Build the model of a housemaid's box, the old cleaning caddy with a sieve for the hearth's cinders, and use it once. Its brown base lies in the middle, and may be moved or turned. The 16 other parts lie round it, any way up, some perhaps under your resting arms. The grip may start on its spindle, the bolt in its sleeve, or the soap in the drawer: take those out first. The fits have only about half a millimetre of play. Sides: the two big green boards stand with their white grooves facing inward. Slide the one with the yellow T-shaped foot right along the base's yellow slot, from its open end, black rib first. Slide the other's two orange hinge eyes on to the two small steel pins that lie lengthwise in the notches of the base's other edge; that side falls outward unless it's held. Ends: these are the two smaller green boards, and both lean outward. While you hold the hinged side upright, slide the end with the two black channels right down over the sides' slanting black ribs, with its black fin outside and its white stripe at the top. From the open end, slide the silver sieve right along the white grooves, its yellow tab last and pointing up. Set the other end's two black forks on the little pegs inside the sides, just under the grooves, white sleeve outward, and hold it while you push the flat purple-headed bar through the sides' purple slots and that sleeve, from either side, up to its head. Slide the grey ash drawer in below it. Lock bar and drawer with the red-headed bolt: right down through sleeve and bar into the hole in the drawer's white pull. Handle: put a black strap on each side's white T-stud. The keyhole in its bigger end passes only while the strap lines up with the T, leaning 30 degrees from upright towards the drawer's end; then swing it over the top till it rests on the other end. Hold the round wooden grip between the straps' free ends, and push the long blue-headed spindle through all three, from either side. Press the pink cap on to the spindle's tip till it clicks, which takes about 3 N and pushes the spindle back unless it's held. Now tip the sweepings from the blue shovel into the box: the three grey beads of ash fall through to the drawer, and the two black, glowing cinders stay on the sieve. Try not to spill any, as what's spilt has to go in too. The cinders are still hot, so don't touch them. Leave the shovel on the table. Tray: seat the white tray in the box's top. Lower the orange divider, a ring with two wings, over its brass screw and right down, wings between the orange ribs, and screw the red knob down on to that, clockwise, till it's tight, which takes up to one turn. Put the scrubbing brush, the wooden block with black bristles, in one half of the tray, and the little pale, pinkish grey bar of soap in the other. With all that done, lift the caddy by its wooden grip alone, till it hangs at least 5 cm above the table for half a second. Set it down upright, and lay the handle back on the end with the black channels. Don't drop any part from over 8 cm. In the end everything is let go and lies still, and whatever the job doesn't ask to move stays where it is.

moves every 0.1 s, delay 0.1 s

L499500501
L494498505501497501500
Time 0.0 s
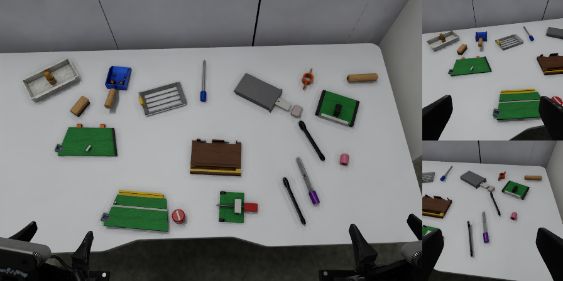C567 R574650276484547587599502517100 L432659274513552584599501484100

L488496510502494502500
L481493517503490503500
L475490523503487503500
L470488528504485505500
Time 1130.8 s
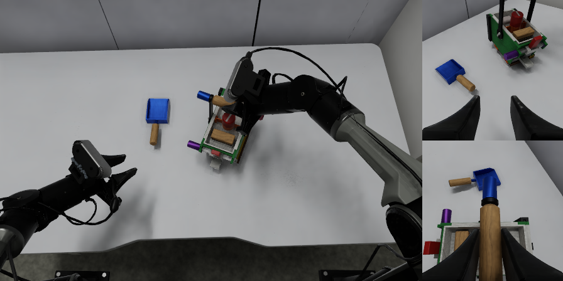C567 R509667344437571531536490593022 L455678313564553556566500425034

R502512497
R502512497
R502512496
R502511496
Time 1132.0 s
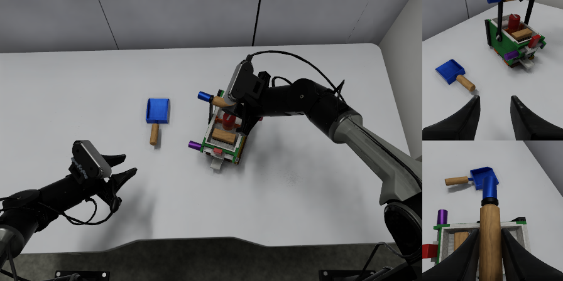C567 R509669345437570533537489592022 L455678313564553556566500425034

R502508494497498499490
R502508494497498499490
R502508494496498499490
R502508493496498499490
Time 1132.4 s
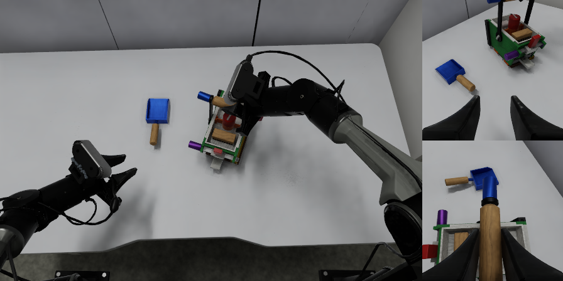C567 R509669345437570533536489592022 L455678313564553556566500425034

R502508493496498499490
R502508493496498499490
R502508493496498499490
R502508493496498499490
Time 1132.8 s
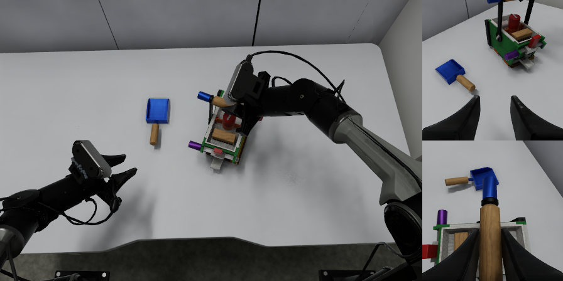C567 R509669345437570533536489592022 L455678313564553556566500425034

R501508493497498499490
R501507494497499498490
R501507495
R501507495
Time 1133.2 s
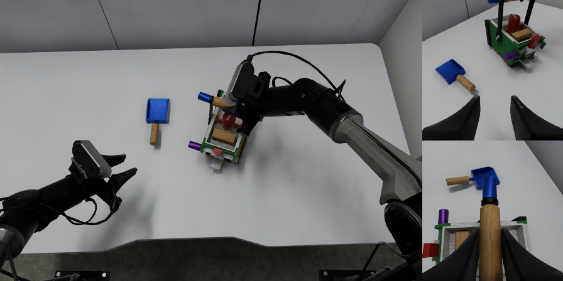C567 R509669344437570532536490593022 L455678313564553556566500425034

R501507495
R501506496
R501506496
R502506496
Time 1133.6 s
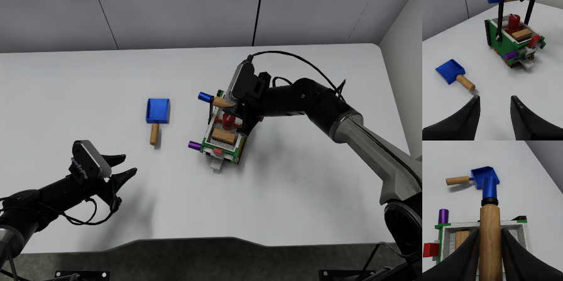C567 R509669344437570532537490593022 L455678313564553556566500425034

R502506496
R501506496
R501506496
R501507499500499499490
R500508502501500500490
R500508502
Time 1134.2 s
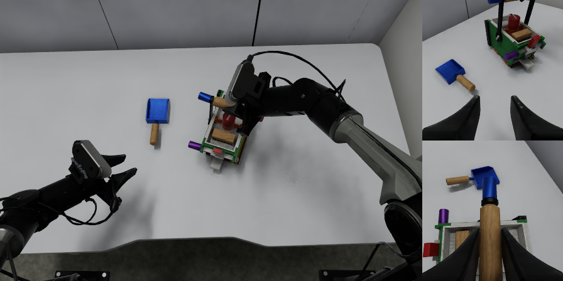C567 R509669344437570532536490593022 L455678313564553556566500425034

R500508501
R501508500
R501508500
R501509500
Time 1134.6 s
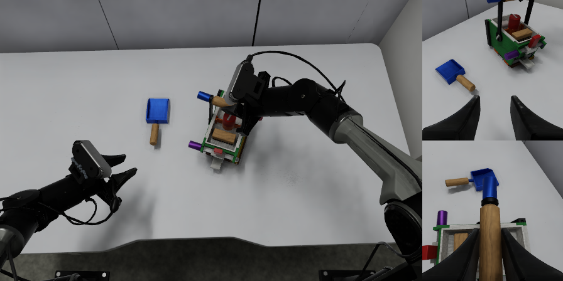C567 R509669345436569533536489593022 L455678313564553556566500425034

R501508499
R501508499
R501509499
R501509499
R501509499
R501509499
R501508499
R501508499
R500507499
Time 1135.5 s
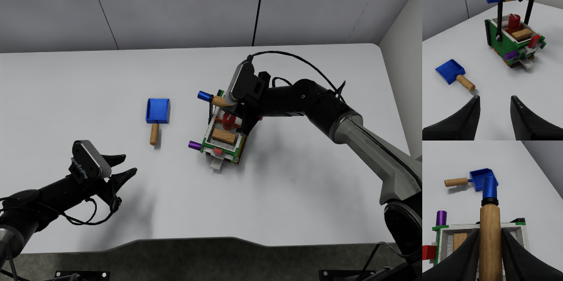C567 R509669345436569534537489592022 L455678313564553556566500425034

R500507499
R500507499
R501507499
R501506499
R501506498
R500506498
R500506498
R501506498
R501506498
R501506498
R501506498
R500506498
R500505498
R500505499
R500506499
R499506500500500500490
R499506500
R499506499
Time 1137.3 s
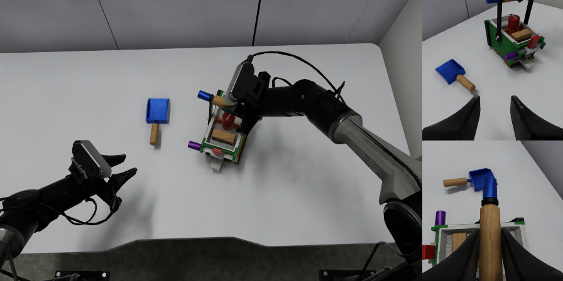C567 R509669345436569535537488592022 L455678313564553556566500425034

R500507499
R500507498
R500507498
R500507498
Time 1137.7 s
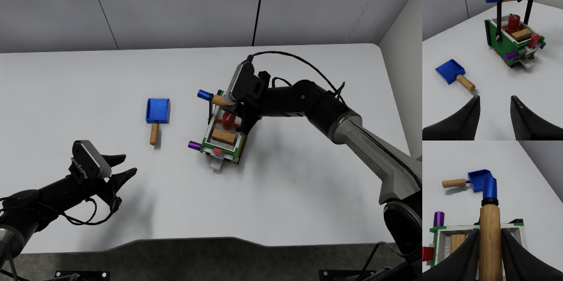C567 R509669346436568535537488592022 L455678313564553556566500425034

R500507498
R500507498
R500506498
R500506498
R500506498
R500506498
R500506498
R500505498
R500505498
R500505498
R500505498
R500505498
R500505498
R500505498
R500504498
R500504498
R500504498
R500504498
R500504498
R500504498
R500504498
R500504498
R500503498
R500503498
R502503505
R504502511
R506503517500500500490
R508504519
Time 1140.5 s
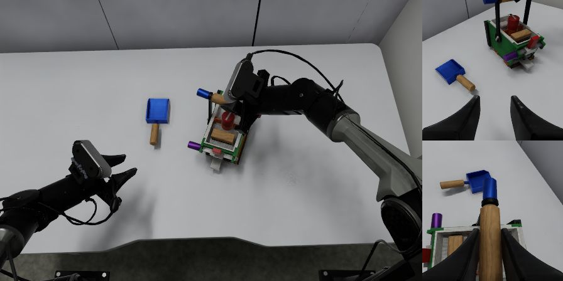C567 R508670348436568535538488592022 L455678313564553556566500425034

R509506520
R508507518
R506506511
R505506509
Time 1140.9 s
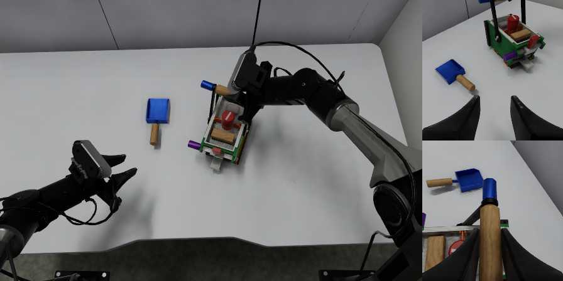C567 R511671354436568537538486592022 L455678313564553556566500425034

R505506509
R504506508
R504506507
R503506506
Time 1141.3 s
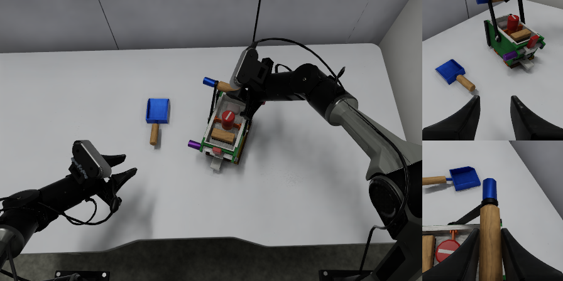C567 R512673357436568536537486592022 L455678313564553556566500425034

R503506505
R503506505
R503506505
R503506504
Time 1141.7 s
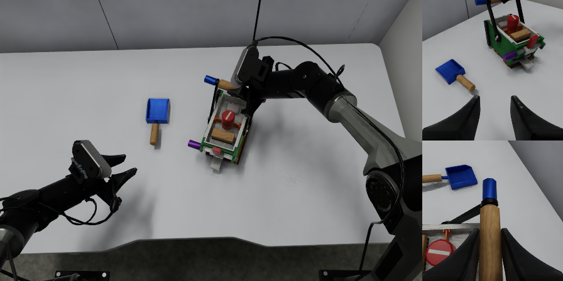C567 R512674359436568537537486592022 L455678313564553556566500425034

R502504502
R502502500
R501502499
R501502499
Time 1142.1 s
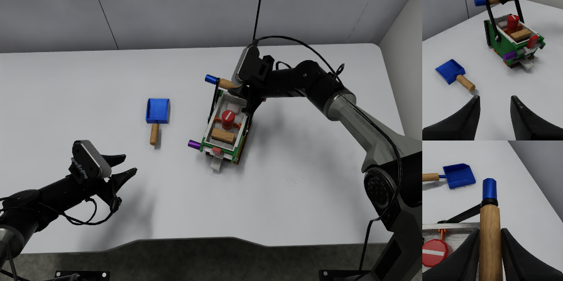C567 R513675360436568536537486592022 L455678313564553556566500425034

R501501499
R501501499
R501501499
R501501498
R501501499
R501501499
R501501498
R501501499
R501502498
R502507504499500500490
R502512509500500500490
R504516512
R504517512
R503514509
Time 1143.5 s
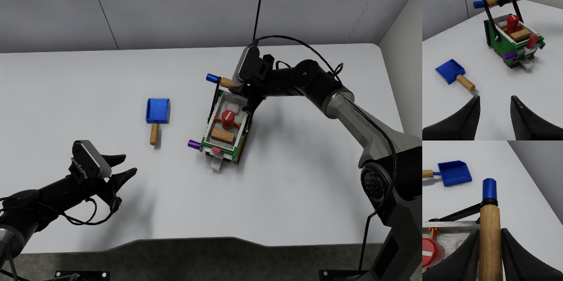C567 R514679364437568537537484592022 L455678313564553556566500425034

R502512506
R502511505
R502511505
R502509503
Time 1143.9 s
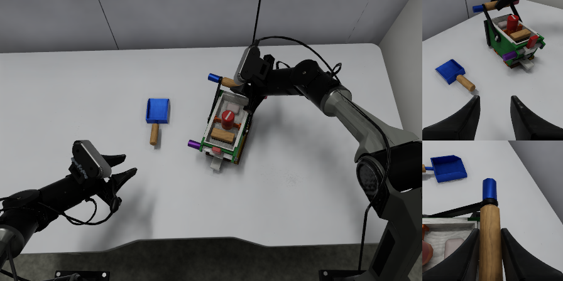C567 R515682366437568537537484592022 L455678313564553556566500425034

R502508503
R501509503
R501509503
R501507502
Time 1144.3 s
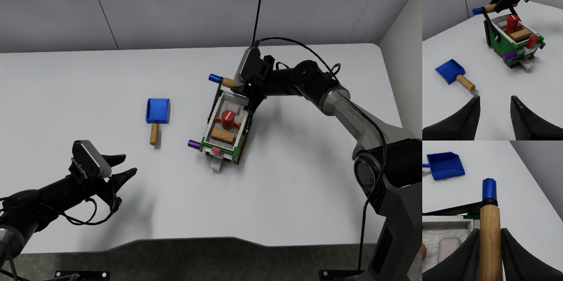C567 R515684367437568537537484592022 L455678313564553556566500425034

R501504500
R500502499
R500502499
R500502499
R501502499
R500502499
R500502499
R500502499
R501502499
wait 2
R500502499
R500502499498501501528
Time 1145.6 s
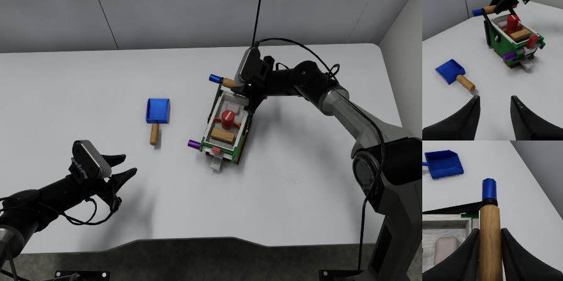C567 R515685367437568537537484592022 L455678313564553556566500425034

R499501499499500501528
R499501499499500500522
R500502498
R501502498
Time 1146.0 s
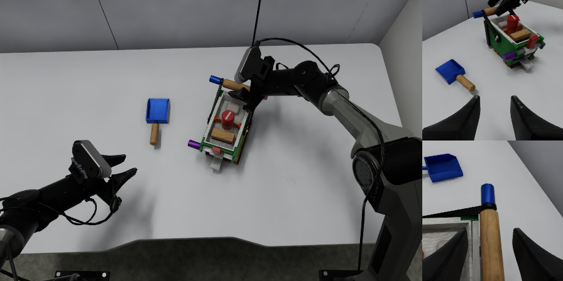C567 R515684368436567538540487591048 L455678313564553556566500425034

R502503498
R502503498501498498500
R502502498501498498500
R501503498501498498500
R507497494500498498500
R512492491500497498500
R516487487500497498500
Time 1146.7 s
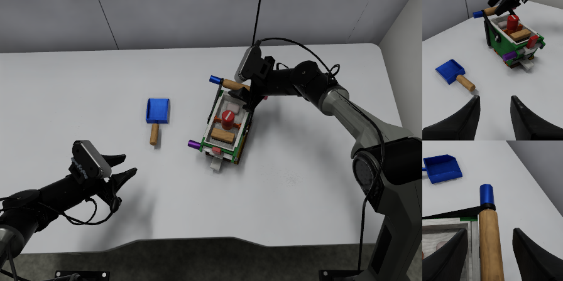C567 R515684368436567538541487590048 L455678313564553556566500425034

R519484486501497497500
R519484484500497497500
R518485484500496497500
R513491486500496497500
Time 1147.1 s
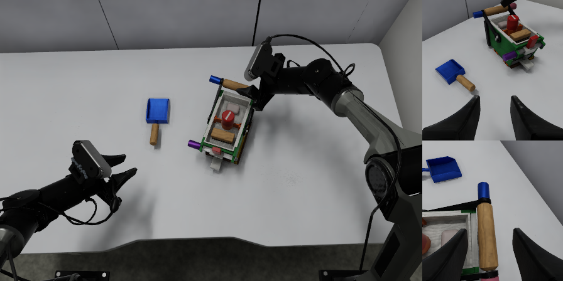C567 R520678366436566540541486590048 L455678313564553556566500425034

R508497489500496497500
R504501491499496497500
R502503492499496497500
R502502493500497498500
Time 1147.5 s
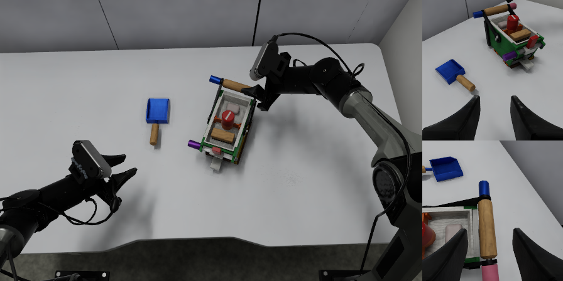C567 R522676364436566539541486590048 L455678313564553556566500425034

R502502494500497498500
R502502494500497498500
R502501495500497498500
R502501495500497498500
R502501495500497498500
R502501495500497498500
R502501495500497498500
R502501495501497498500
R502501495501497498500
R502501495500497498500
R502500495500497498500
R502500495500497498500
R502500495501497498500 L496496514501495501466
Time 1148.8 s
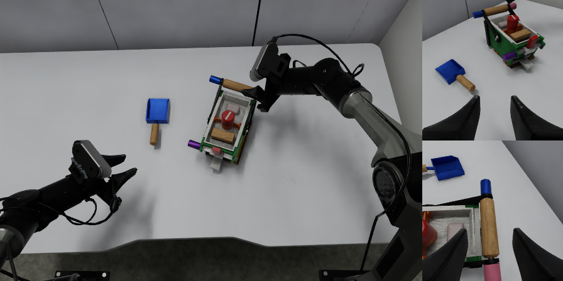C567 R522677364436567539541487590048 L455678313564553556566500425034

R502500495501497498500 L491492528503491501466
R502500495501497498500 L486489540504487502481
R502500495500497498500 L489490532504490502500
R502500495500497498500 L489489533504489502500
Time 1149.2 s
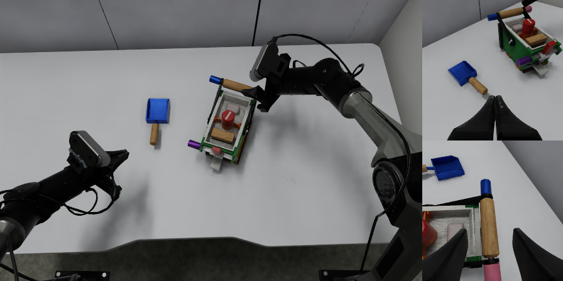C567 R522677364436567539541487590048 L452676320558552562572501431000

R502500495500497498500 L488489536503488502500
R502500495501497498500 L485487543503485502500
R502500495501497498500 L484488546503483501500
R502500495501497498500 L483489546502482501500
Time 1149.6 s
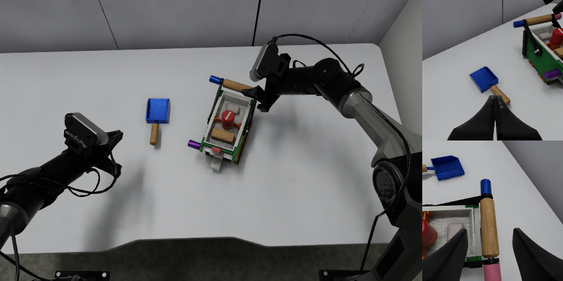C567 R522677364436567539541487590048 L448674331548552571581504442000

R502500495500497498500 L486490539501484501500
R502501495500497498500 L486492540499483500500
R502500495500497498500 L487494542497481499500
R502500495501497498500 L491496531497485499500
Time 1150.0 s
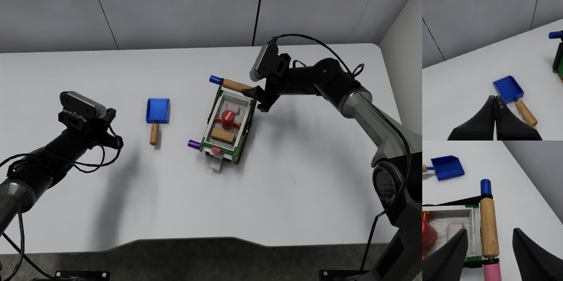C567 R522677364436567539541487590048 L443672344534552578591504458000

R502500495501497498500 L494499528495485499500
R502500495501497498500 L497502528493484498500
R502500495500497498500 L501507529490482497500
R502500495500497498500 L505510526487482496500
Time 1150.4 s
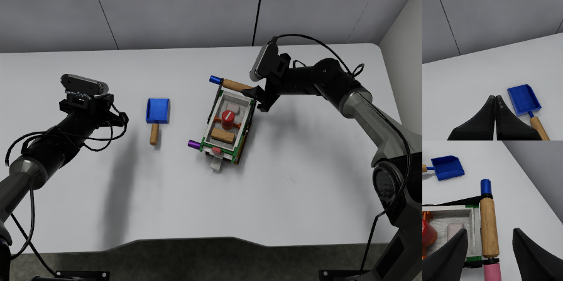C567 R522677364436567539541487590048 L441673354520558579597501474000

R502500495500497498500 L512514518485483494500
R502500495501497498500 L518517512483485493500
R502500495501497498500 L525519505481488493500
R502500495501497498500 L531520500480490492500
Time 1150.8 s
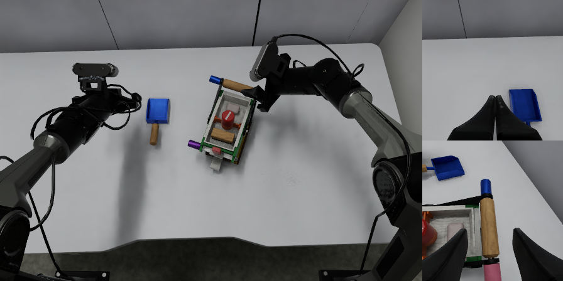C567 R522677364436567539541487590048 L444679360510570571600492494000

R502500495500497498500 L536520495480493492500
R502500495500497498500 L539519491480494492500
R502500495500497498500 L530512492486497494500
R502500495501497498500 L531510490487498494500
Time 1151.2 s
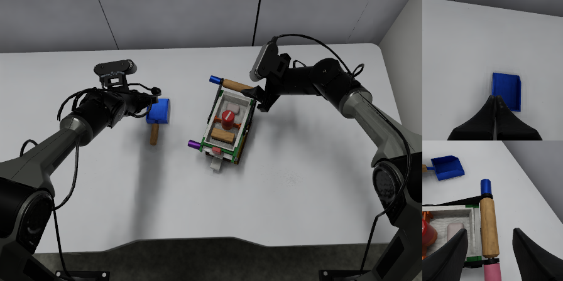C567 R522677364436567539541487590048 L455687358510583554598483507000

R502500495501497498500 L534509488486500494500
R502500495501497498500 L533507489488500494500
R502500495500497498500 L535506486487501494500
R502500495500497498500 L538506483486502493500
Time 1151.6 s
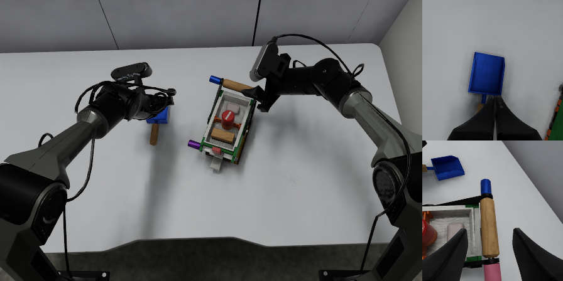C567 R522677364436567539541487590048 L464692355515590542597478512000

R502500495500497498500 L536505484487502494500
R502500495501497498500 L538504481486503493500
R502500495501497498500 L537503480486504493500
R502500495501497498500 L536501481487504494500
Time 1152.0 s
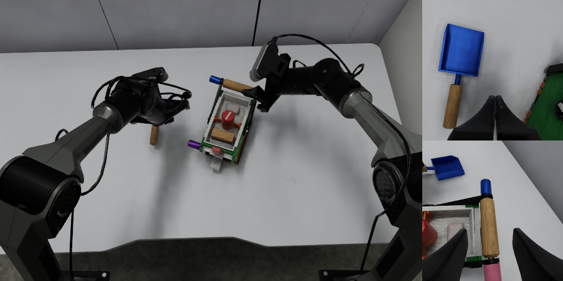C567 R522677364436567539541487590048 L475695349522594527595473515000

R502500495500497498500 L526499486491504496500
R502500495500497498500 L522498488493503496500
R502500495500497498500 L519497489494503496500
R502500495501497498500 L519497489495503496500
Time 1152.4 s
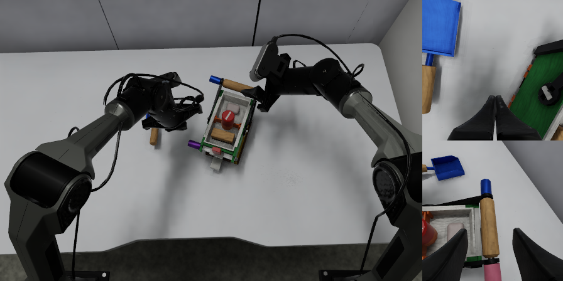C567 R522677364436567539541487590048 L483696345527595516594470516000

R502500495501497498500 L518496490495504497500
R502500495501497498500 L516496492496503497500
R502500495500497498500 L514496493497503498500
R502500495500497498500 L512496494497503498500
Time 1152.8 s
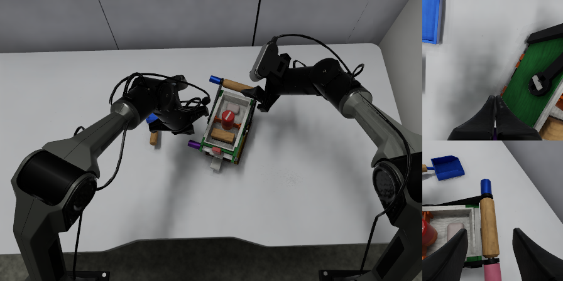C567 R522677364436567539541487590048 L488696342531595510593468517000

R502500495500497498500 L512496494497503498500
R502500495501497498500 L512496494497503498500
R502500495501497498500 L511495494498503498500
R502500496501497498500 L508495496
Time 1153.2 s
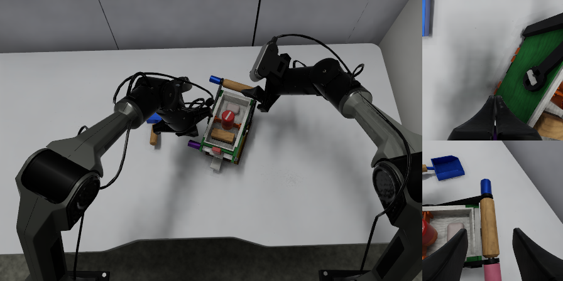C567 R522677364436567539541487590048 L490697340532594506593467517000

R502500495500497498500 L506495498
R502500495500497498500 L504495499
R502500495501497498500 L504496499
R502500495501497498500 L504496499
R502500495501497498500 L504495499
R502500495500497498500 L504495499
R502500495500497498500 L504496499
R502500495500497498500 L504496499
R502500495501497498500 L504495499
R502500495501497498500 L504495499
R502500495501497498500 L504495499
R502500495500497498500 L504496499
R502500495500497498500 L504495499
R502500495500497498500 L503496500
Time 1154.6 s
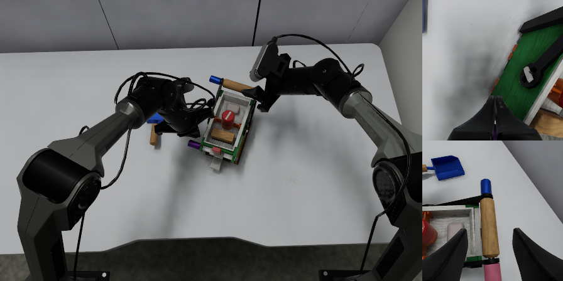C567 R522677364436567539541487590048 L491696340533594505593466516000

R502500495501497498500 L503496500
R502500495501497498500 L503497500
R502500495501497498500 L503497499
R502500495500497498500 L502497499
R502500495500497498500 L502497499
R502500495500497498500 L502497499
R502500496501497498500 L502497499
R502500495501497498500 L502497499
R502500495501497498500 L502498500
R502500495501497498500 L502498500
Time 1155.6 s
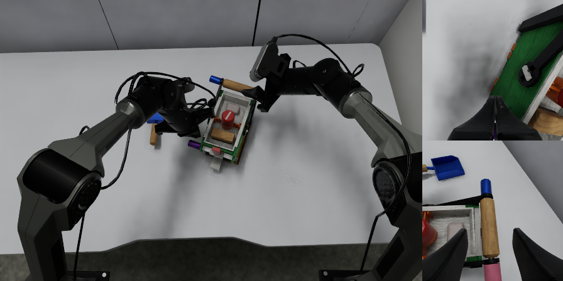C567 R522677364436567539541487590048 L491696339533594505593466515000

R502500495500497498500 L501498500
R502500495500497498500
R502500495500497498500
R502500495501497498500
R502500496501497498500
R502500496501497498500 L499499497
R502500495500497498500 L498499494
R502500495500497498500 L498499492501500500500
R502500496501497498500 L497500492
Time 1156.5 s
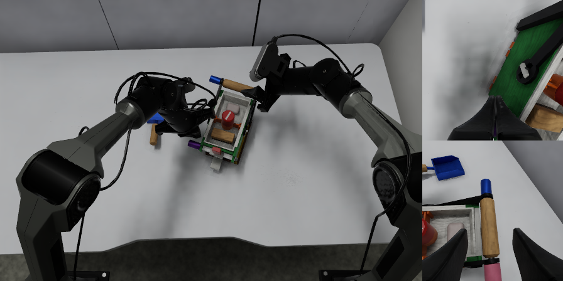C567 R522677364436567539541487590048 L492695338534594505593466515000

R502500495501497498500 L497501493
R502500495501497498500 L497501495
R502500495501497498500 L497501495
R502500495500497498500 L498502495
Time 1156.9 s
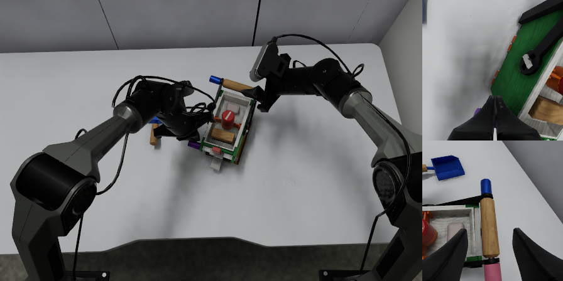C567 R522677364436567539541487590048 L491695336533594505593466514000

R502500495500497498500 L498502495
R502500495500497498500 L498502496
R502500496501497498500 L498502497
R502500496501497498500 L498502497
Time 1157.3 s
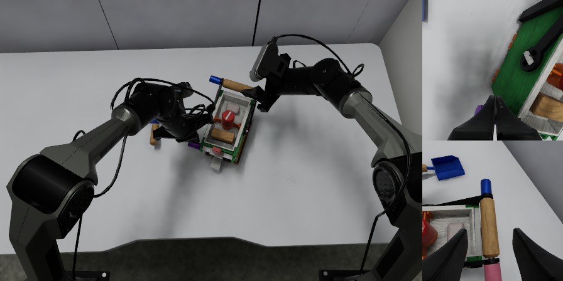C567 R522677364436567539541487590048 L491695336534594506593466514000

R502500496501497498500 L498502498
R502500495501497498500 L498502498
R502500495501497498500 L499502498
R502500495500497498500 L499503498
R502500495500497498500 L499503498
R502500495500497498500 L499502498
R502500496501497498500 L499502498
R502500496501497498500 L499502498
R502500496501497498500 L499502498
R502500495500497498500 L498503498
R502500495500497498500 L498503498
R502500496501497498500 L499502498
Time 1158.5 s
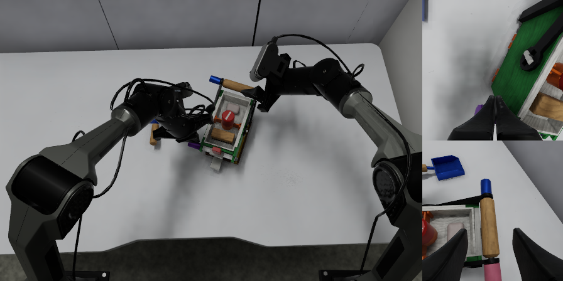C567 R522677364436567538541487590048 L491695336534594506593465514000

R502500496501497498500 L499502498
R502500496501497498500 L500500505
R502500496500498498500 L501498513499499501500
R502500496 L498485511
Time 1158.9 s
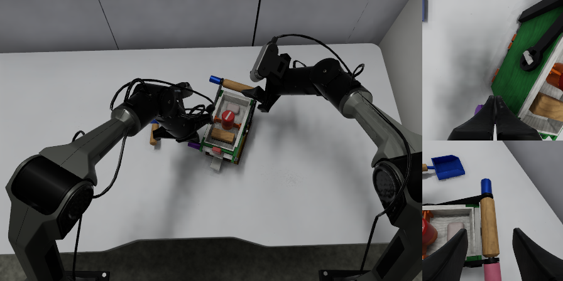C567 R522677364436567538540486591048 L491695336534594506593465514000

R502500496 L493474508
R502500496500498498500 L488467503
R501500496500497498500 L485463502
R501500496501497498500 L488473503
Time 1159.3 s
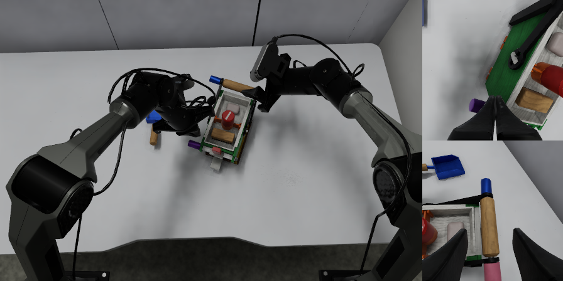C567 R522677364436567538540486591048 L491688337534594504593465514000

R501500496501498498500 L491485504
R502500496 L493495505
R501500496 L494498505
R501500496 L494498505
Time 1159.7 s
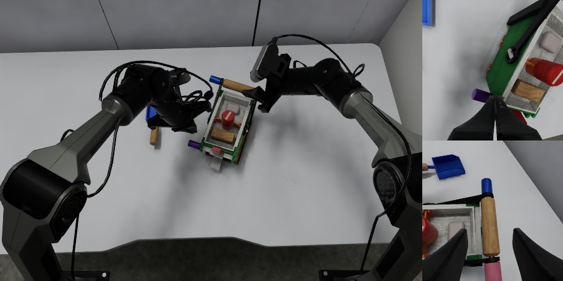C567 R522677363436567538540486591048 L490683337534594504593465514000

R501500496500497499500 L494498505
R501500496 L495498505
R501500496 L495498505
R501500497 L494498505
R501500497 L495498505
R501500497 L495498505
R500500497 L495498505
R500500496 L494498505
R500500497 L494498505
R500500497 L495498504
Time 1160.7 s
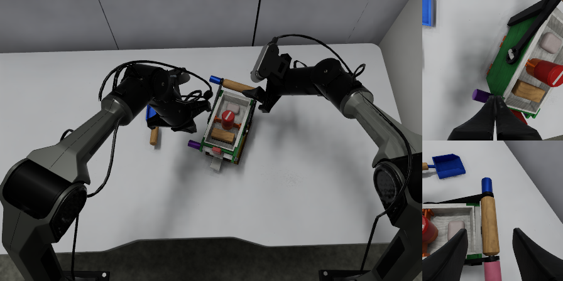C567 R523677363436567538540486591048 L489683337534594504593466514000

R500500497 L497498504
R500500497 L497498503
R500500497 L497498503
R500500497 L498499502
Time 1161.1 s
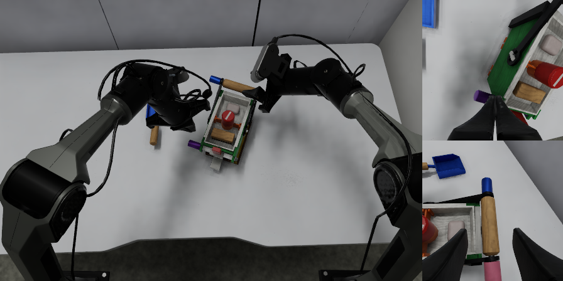C567 R523677363436567538539486591048 L489683337534594505593466514000

R501500498 L498499502
R501500498 L498499502
L498499502
L498499502
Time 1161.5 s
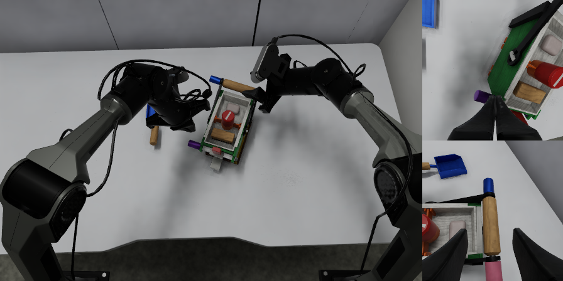C567 R522676363436567537538486591048 L489683337534594505593466515000

L498499502
L499499501
hold
hold
hold
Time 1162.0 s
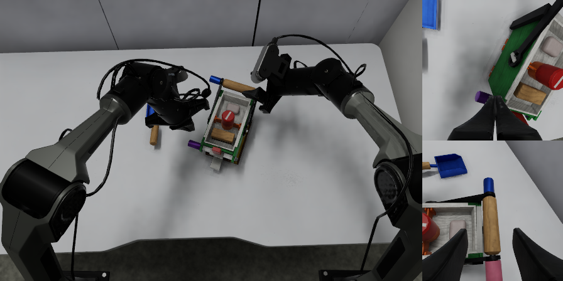C567 R523676363436567537538486591048 L488682338533594505593466515000

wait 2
L505510501
L509521503
L512529504
L512534503
